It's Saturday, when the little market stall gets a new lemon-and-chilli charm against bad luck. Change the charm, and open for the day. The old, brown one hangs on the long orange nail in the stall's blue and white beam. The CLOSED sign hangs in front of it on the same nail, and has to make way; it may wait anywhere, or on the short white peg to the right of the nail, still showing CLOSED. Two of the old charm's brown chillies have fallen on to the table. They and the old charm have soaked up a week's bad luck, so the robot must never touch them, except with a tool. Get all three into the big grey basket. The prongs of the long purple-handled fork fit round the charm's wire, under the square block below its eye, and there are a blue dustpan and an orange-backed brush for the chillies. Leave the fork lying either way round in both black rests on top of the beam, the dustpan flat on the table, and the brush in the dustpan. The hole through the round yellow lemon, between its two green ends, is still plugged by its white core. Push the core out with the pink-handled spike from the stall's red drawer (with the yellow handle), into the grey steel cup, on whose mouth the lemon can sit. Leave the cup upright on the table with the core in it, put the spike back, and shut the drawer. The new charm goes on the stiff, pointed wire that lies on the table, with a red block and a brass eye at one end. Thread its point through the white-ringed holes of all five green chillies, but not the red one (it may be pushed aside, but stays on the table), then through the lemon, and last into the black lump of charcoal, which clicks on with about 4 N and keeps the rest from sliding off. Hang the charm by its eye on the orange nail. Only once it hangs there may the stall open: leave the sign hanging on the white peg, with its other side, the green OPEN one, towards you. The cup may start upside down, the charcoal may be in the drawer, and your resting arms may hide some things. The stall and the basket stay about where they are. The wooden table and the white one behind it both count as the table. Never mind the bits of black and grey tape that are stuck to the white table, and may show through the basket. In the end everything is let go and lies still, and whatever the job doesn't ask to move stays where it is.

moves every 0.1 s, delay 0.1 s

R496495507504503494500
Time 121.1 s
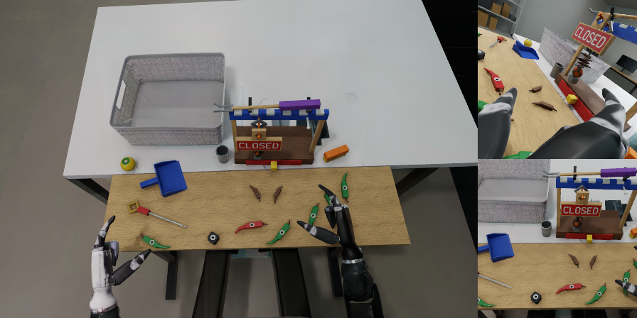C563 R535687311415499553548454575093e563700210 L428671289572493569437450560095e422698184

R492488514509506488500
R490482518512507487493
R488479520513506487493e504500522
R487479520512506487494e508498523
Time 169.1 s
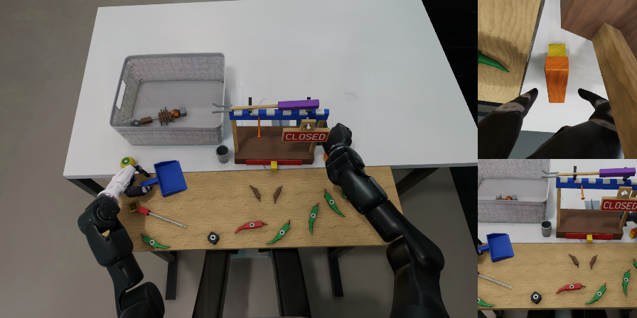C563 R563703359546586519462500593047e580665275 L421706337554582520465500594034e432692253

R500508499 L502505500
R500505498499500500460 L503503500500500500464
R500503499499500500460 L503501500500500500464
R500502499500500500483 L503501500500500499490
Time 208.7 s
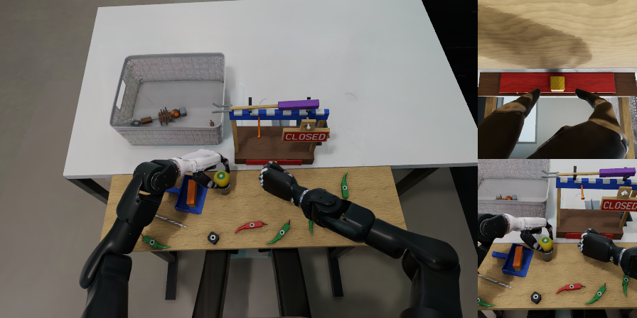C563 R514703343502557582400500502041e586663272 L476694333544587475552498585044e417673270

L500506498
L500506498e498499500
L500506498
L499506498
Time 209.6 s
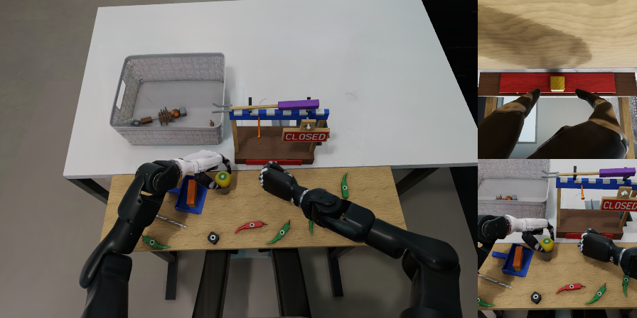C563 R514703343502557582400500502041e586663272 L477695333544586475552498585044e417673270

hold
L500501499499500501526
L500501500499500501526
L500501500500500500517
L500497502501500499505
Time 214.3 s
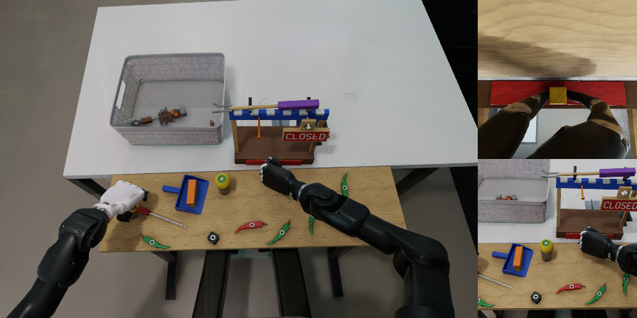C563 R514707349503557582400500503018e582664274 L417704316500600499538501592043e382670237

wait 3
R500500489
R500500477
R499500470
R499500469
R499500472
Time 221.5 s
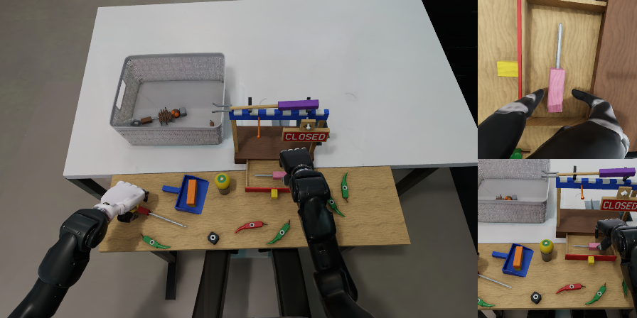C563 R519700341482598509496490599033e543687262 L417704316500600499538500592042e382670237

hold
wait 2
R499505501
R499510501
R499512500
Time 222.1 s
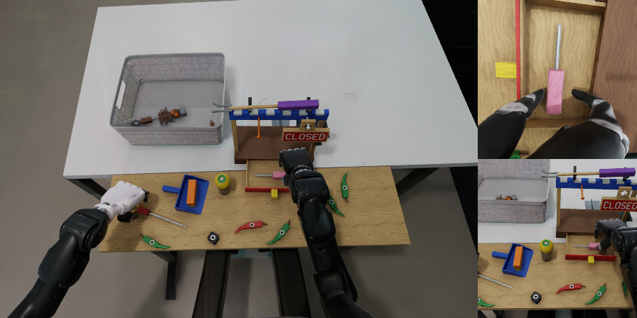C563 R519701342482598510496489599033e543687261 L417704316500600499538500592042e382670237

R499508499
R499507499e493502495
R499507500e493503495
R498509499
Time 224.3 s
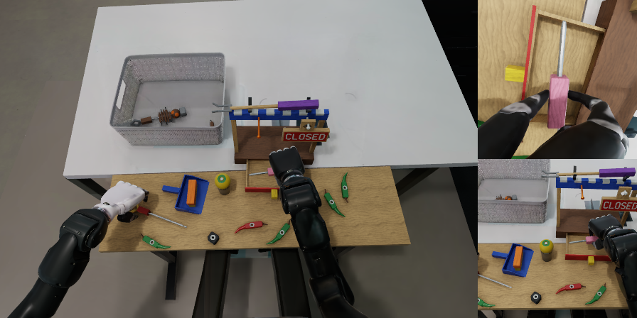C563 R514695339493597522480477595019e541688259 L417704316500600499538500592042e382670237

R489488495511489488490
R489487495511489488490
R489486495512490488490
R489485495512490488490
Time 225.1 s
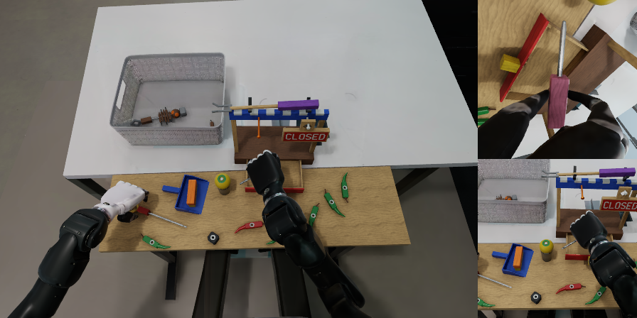C563 R504685335514585551443464574019e547689258 L417704316500600499538500592042e382670237

R489484496512490488490
R487482496513490488490e520489515
R487483496512489488490e522485519
R489481498512489487490
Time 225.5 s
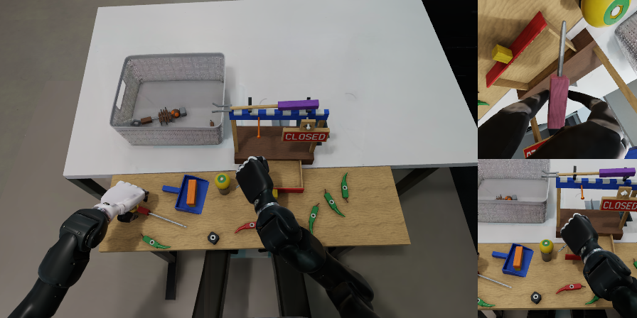C563 R499681332518574565427466559019e552688261 L417704316500600499538500592042e382670237

R490480498513490487490
R487481497513489488490
R485482496512489488490e516478522
R486483497512489488490e517474526
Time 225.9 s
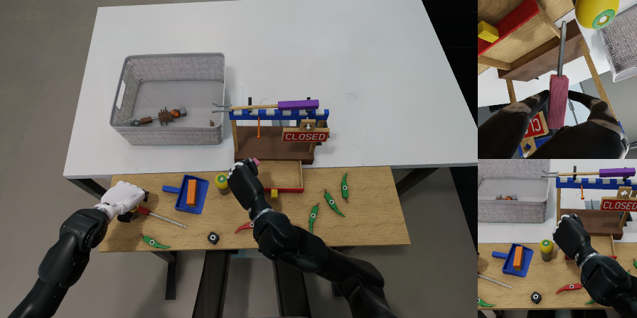C563 R494676331519559579414471542019e557683266 L417704316500600499538500592042e382670237

R487480499514489487490
R486481499513490488490
R484483498513489488490e507472523
R482485498513489488490e507468525
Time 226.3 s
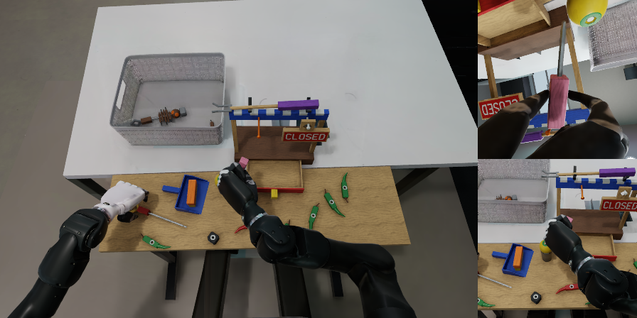C563 R489671329516543589405481526019e561675273 L417704316500600499538500592042e382670237

R484483500514489487490
R483483501513490488490
R483486501513490488490
R482488500513490488490e498466522
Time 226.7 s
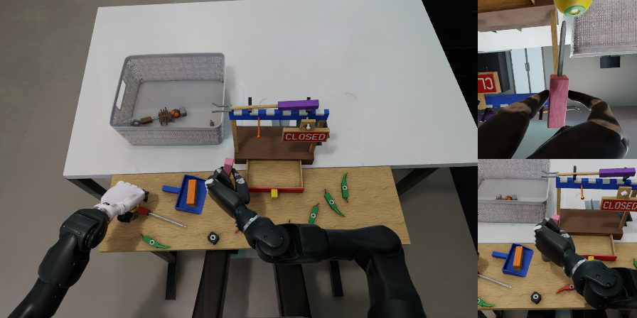C563 R482667328507525597401495509019e563666281 L417704316500600499538500592042e382670237

R484490500511491489490e497464522
R489488502509494492490
R494494503506497496490
R497502502503498498490
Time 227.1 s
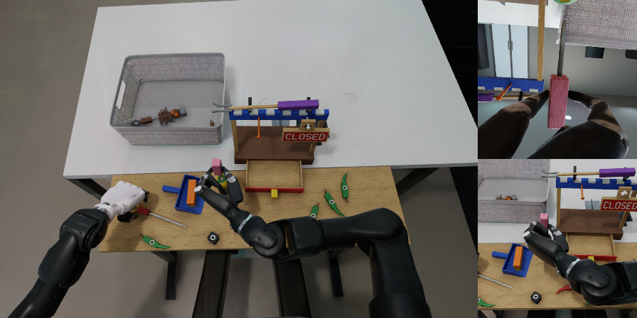C563 R477665328500513599400507499019e562657286 L417704316500600499538500592042e382670237

R498507502e499491505
R498506501501499500490e499491505
R499504502502499498490
R499503502
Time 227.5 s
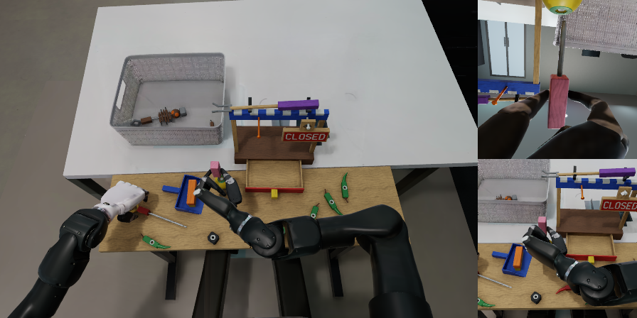C563 R476668328498512599400509497019e561655287 L417704316500600499538500592042e382670237

R499502502502499500490
hold
hold
hold
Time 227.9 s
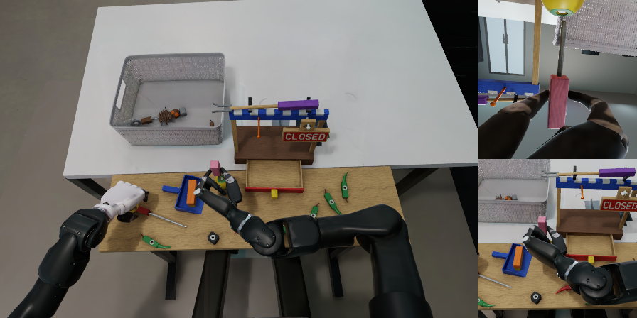C563 R476669329497510599401510496019e561655287 L417704316500600499538500592042e382670237

hold
R500501502501500498490
R501503504502501497490
R501502503
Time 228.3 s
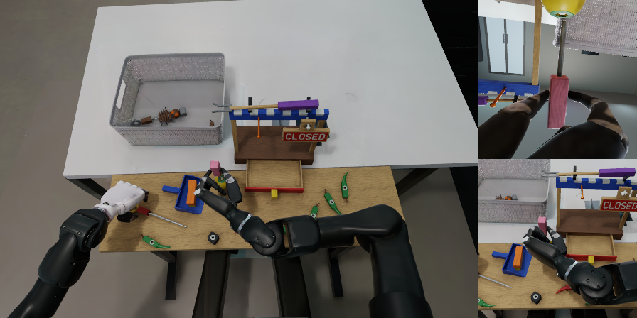C563 R476670329498509600401511497019e561655287 L417704316500600499538500592042e382670237

hold
hold
hold
R500502501
R500504501
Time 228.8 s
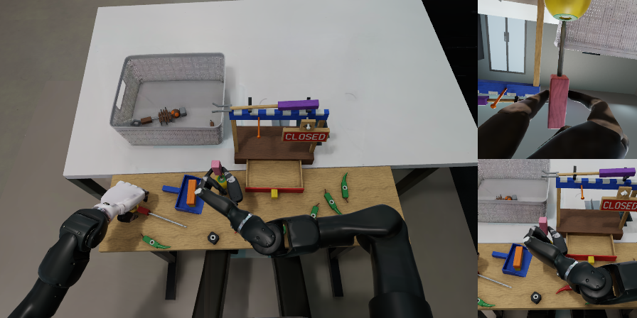C563 R476670330498509600401512497019e561655287 L417704316500600499538500592042e382670237

R500507501
R499508500
R499510500
R500511499
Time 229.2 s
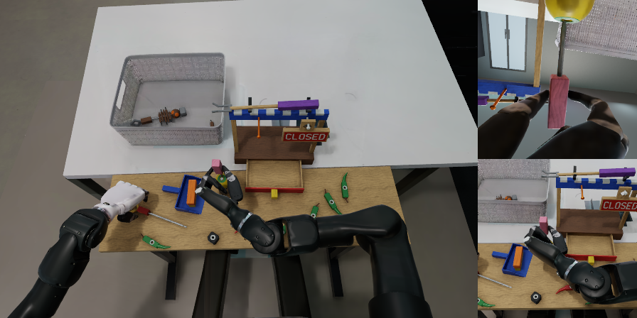C563 R476671331499507600401513498019e561656287 L417704316500600499538500592042e382670237

R501510499
R501509499
R500508498
R500508498
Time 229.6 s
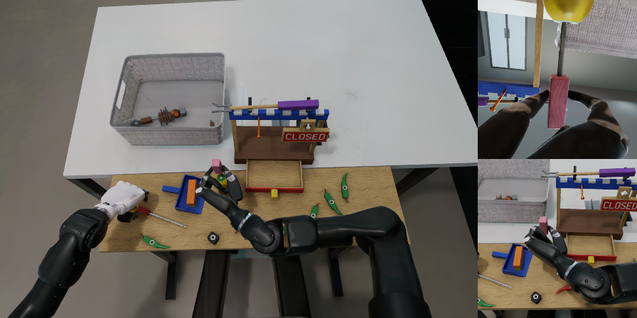C563 R476671331499506600401511498019e561657287 L417704316500600499538500592042e382670237

R501508498
R501508498
R500505498
hold
hold
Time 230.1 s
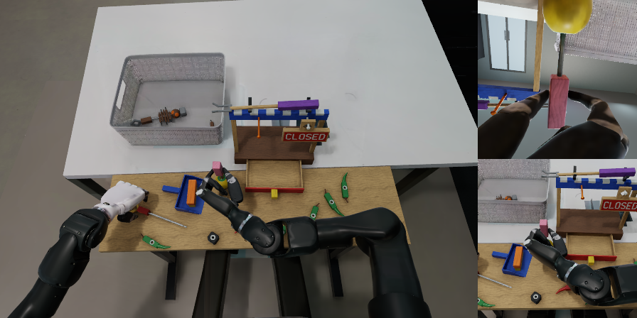C563 R476674331499507600401512498019e561657286 L417704316500600499538500592042e382670237

hold
R502504503496500501490
R503509505493500502490
R503511505495500502490
R502511504497500502490
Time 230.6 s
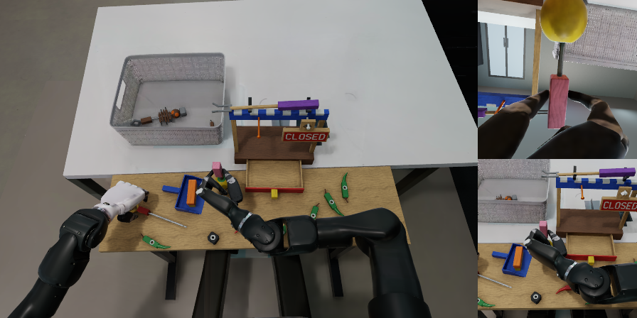C563 R476676331498513599401511496019e561658286 L417704316500600499538500592042e382670237

R502510502
R501505501
R500504501499500501490
R500504502
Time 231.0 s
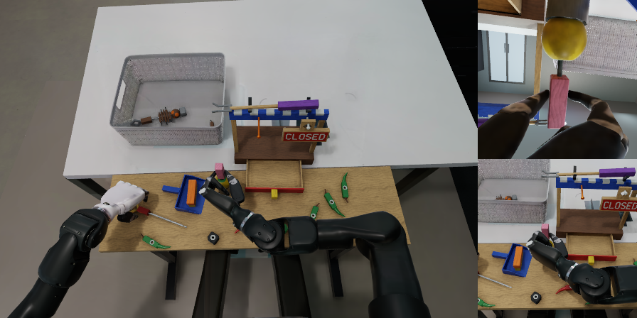C563 R477680332498516599401510496019e562659285 L417704316500600499538500592042e382670237

R500505502499500501490
R500506501
R500504501
hold
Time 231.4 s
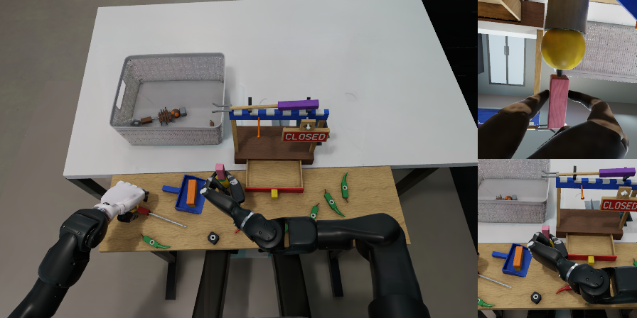C563 R477683332498518598401509496019e562660284 L417704316500600499538500592042e382670237

hold
R499497500
R499497500
R500497501
R500498501
hold
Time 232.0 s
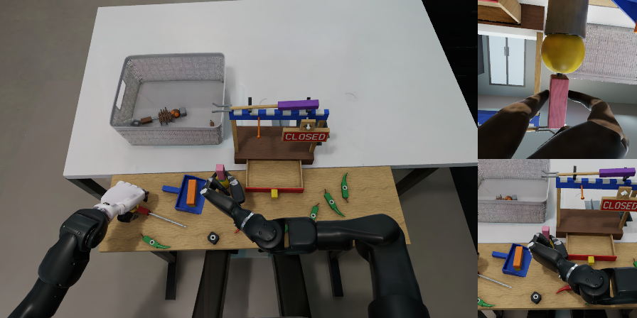C563 R477683332498518598400509496019e562661284 L417704316500600499538500592042e382670237

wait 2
R500492500
R500484500
R500479500
R500476501
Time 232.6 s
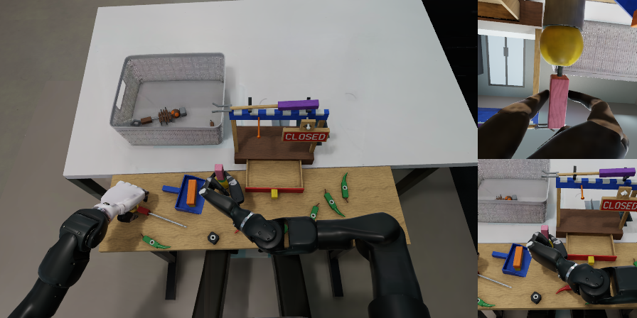C563 R477681332497519598400509495019e562659285 L417704316500600499538500592042e382670237

R500477501
R500477501
R501474501
R501472501
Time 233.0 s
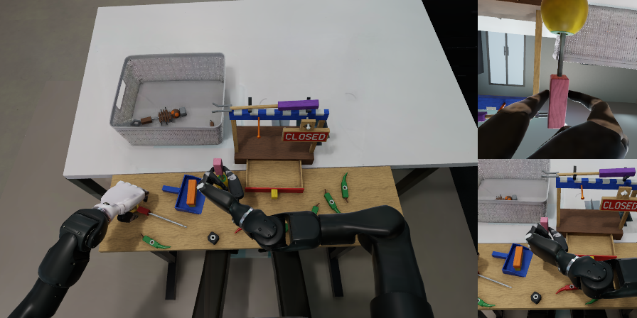C563 R477673332497519598400509496019e562655287 L417704316500600499538500592042e382670237

R507478502496505505490
R514486502491509509490
R517496500489510511490
R518501500489511512490
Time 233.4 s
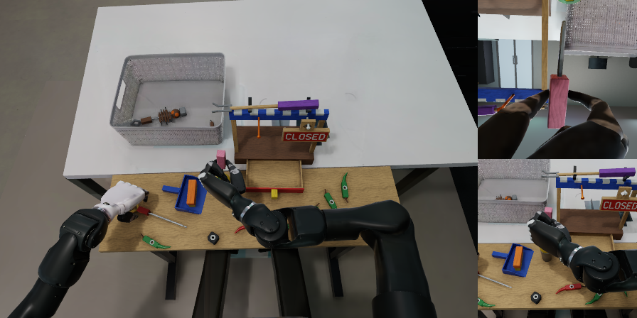C563 R480665333503526596400501503019e563652288 L417704316500600499538500592042e382670237

R519508499488511512490
R518510499488511512490
R517512500488511512490
R517513500488511512490
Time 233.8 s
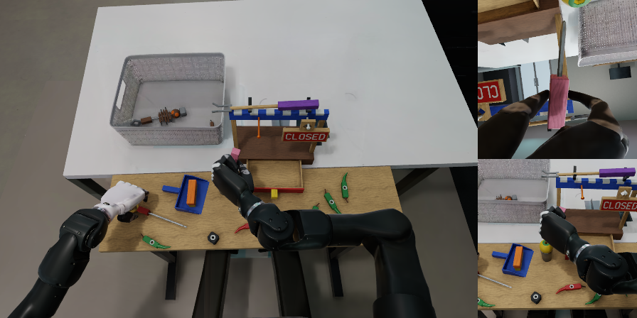C563 R487667333512542590403486520019e565657285 L417704316500600499538500592042e382670237

R516514500488511512490
R516516499488511512490
R515516500488511512490
R514517500487511512490
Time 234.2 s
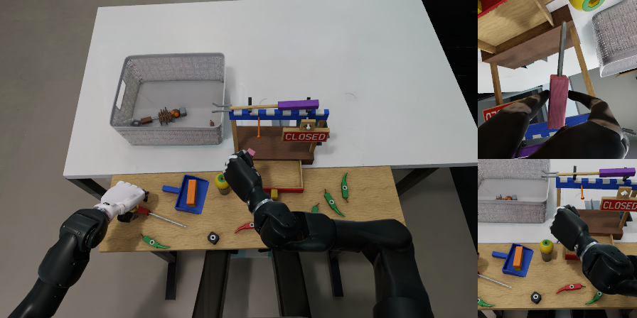C563 R494671334517558580411474538019e566663281 L417704316500600499538500592042e382670237

R514517501488511512490e494527482
R514518501488511512490e492530479
R513522500487511512490
R512522500487511512490
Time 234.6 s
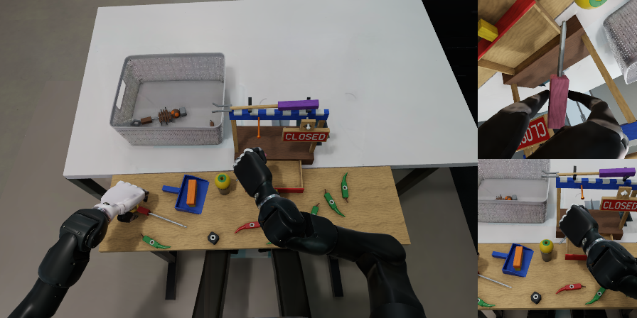C563 R499676335517572568423467555019e564671276 L417704316500600499538500592042e382670237

R512520501487512512490e488522482
R513519501488512512490e485524480
R510522500487511513490
R511522500487511513490
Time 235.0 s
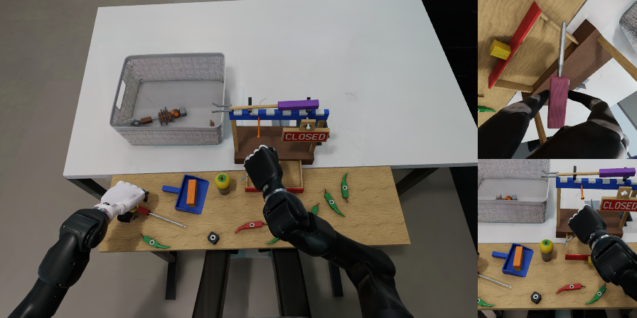C563 R504682337514584553439465571019e561679270 L417704316500600499538500592042e382670237

R512519501488512512490e484516484
R512518501488511512490e480517483
R509521499487511513490
R509520500488511513490
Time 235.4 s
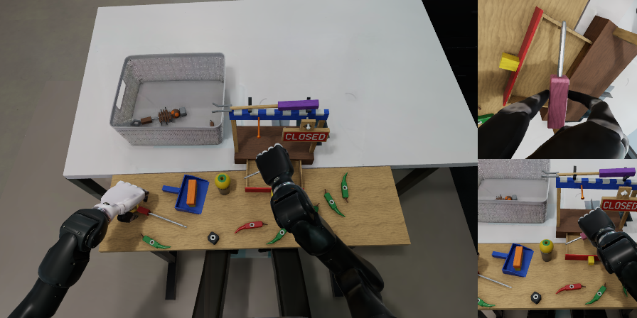C563 R510688338506593538458468585019e555684265 L417704316500600499538500592042e382670237

R510518501488511513490
R511517501488511512490e479508491
R511515503488512511490e475506492
R507516502487511513490
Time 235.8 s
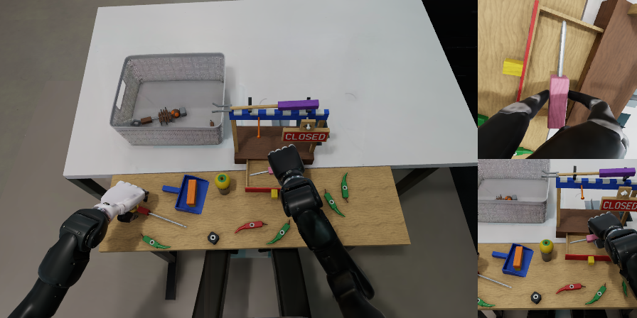C563 R515694340494597523478477595019e551686263 L417704316500600499538500592042e382670237

R505518503489509511490
R506517504492507508490e485501497
R504514504494505505490e485501497
R497512501497502504490
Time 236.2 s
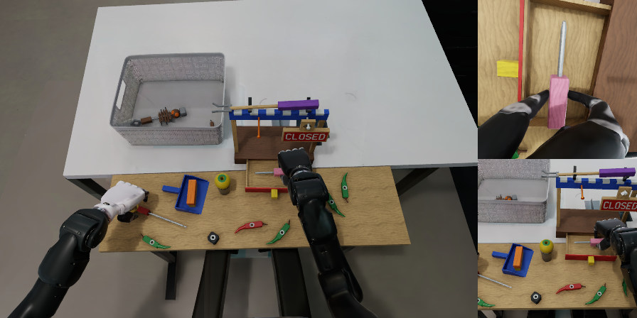C563 R519701341484598511493488599019e545687262 L417704316500600499538500592042e382670237

R496511500
R498510500
R499511499
R499510499
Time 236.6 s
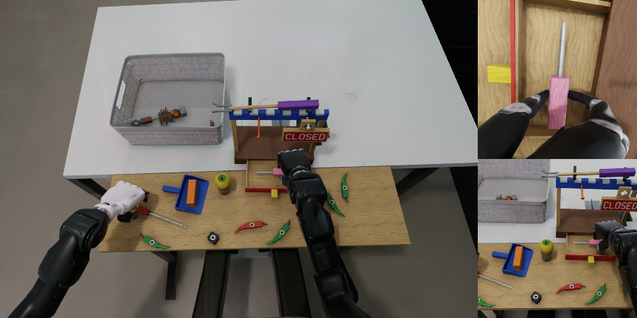C563 R518704342482598510494489599019e543687261 L417704316500600499538500592042e382670237

R499509499e493503495
R499509499e493502495
R497506498
R498504498
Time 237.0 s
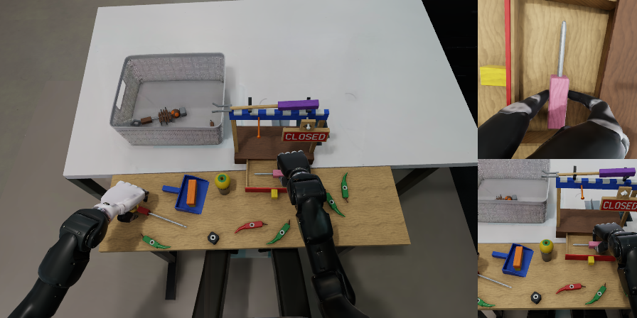C563 R518707343482598510494489599019e542688260 L417704316500600499538500592042e382670237

hold
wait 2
R500501499500499500517
R500501499500499500517
R500501499500500500513
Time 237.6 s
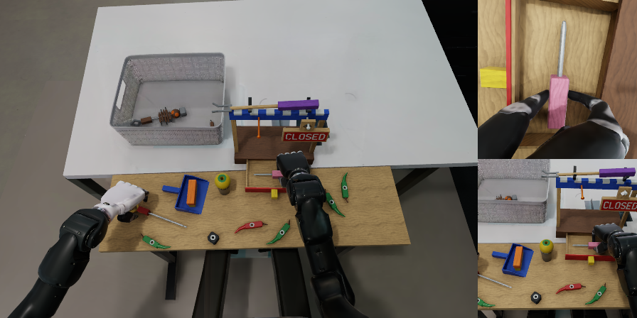C563 R518708342482598510493489599022e541688259 L417704316500600499538500592042e382670237

hold
hold
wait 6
R500485500
R500469499
